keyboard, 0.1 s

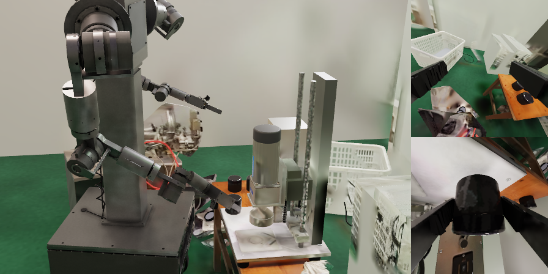R 104 898 1694, 62 66 43, -56 -1 83, 62. L 67 732 2388, 92 39 -8, 3 -28 -96, 96. Camera 999, 0 34 94, 100 0 0

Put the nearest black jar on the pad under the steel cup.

R> a1 f2 s26 e1 x14
